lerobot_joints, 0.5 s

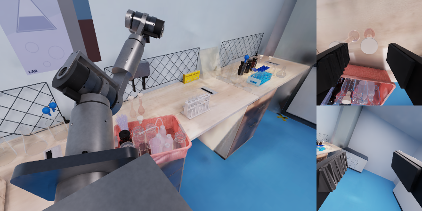R joints 122 13 22 -114 98 140 20, 219 -512 741, 99 6 12, 0 -89 46, 72. L joints -38 32 -53 55 -18 71 -28, 438 814 204, -2 -7 -100, 99 -14 -1, 57. Base. Head 55 35. Camera 56 46 665, 47 67 -57, 82 -57 0
{"right_j1.pos": 122.2, "right_j2.pos": 12.5, "right_j3.pos": 21.8, "right_j4.pos": -113.8, "right_j5.pos": 98.3, "right_j6.pos": 139.6, "right_j7.pos": 20.1, "right_grip.pos": 100, "left_j1.pos": -37.9, "left_j2.pos": 32.4, "left_j3.pos": -53.1, "left_j4.pos": 55.5, "left_j5.pos": -17.9, "left_j6.pos": 70.6, "left_j7.pos": -28.1, "left_grip.pos": 79, "forward.pos": 0.0, "left.pos": 0.0, "turn_left.pos": 0.0, "pan.pos": 55.0, "tilt.pos": 34.9}

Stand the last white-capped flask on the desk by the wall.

{"right_j1.pos": 122.2, "right_j2.pos": 12.5, "right_j3.pos": 21.8, "right_j4.pos": -113.8, "right_j5.pos": 98.3, "right_j6.pos": 139.6, "right_j7.pos": 20.1, "right_grip.pos": 100, "left_j1.pos": -39.8, "left_j2.pos": 36.2, "left_j3.pos": -50.1, "left_j4.pos": 64.2, "left_j5.pos": -22.5, "left_j6.pos": 68.2, "left_j7.pos": -23.3, "left_grip.pos": 78, "forward.pos": -0.2, "left.pos": 0.0, "turn_left.pos": 0.0, "pan.pos": 54.9, "tilt.pos": 35.0}
